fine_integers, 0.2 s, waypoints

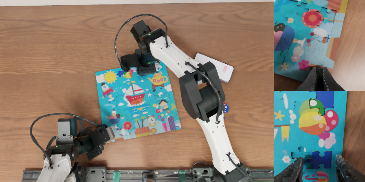R 422 27 22, 1 20 -98, 99 17 4, 43. L 138 157 20, 28 -59 -75, -90 -43 1, 0. Camera 27 30 890, 33 1 -95, 0 -100 -2
42235,2669,2185,-19360,-22998,-2445,4260,13804,15697,2017,22299,-14000,8315,0

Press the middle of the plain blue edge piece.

42367,2852,2726,-19375,-23118,-2496,4174,12996,16237,1058,22667,-14151,7775,0
